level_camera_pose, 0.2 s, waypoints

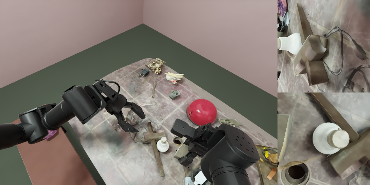R 202 694 213, -16 98 8, 45 0 89, 69. L 8 635 318, 70 62 -34, 42 2 91, 71. Camera 758, 0 78 62, 100 0 0
R550674303484598508545500589069 L502659330570562466542502591071

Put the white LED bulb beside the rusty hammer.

R548679306484598507544501590029 L489656338570562465543502590072
